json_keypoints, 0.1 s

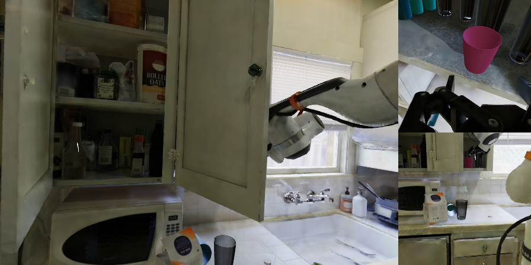R 689 -112 625, 87 4 -50, 8 -100 5, 88. Camera 90 512 746, 84 -55 -1, -55 -84 4
{"arm": {"points": [584.7, -117.1, 684.3, 684.7, -58.2, 622.1, 693.1, -165.9, 627.7]}}

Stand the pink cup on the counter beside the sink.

{"arm": {"points": [598.2, -120.0, 690.1, 701.7, -61.5, 633.6, 706.3, -169.6, 633.7]}}
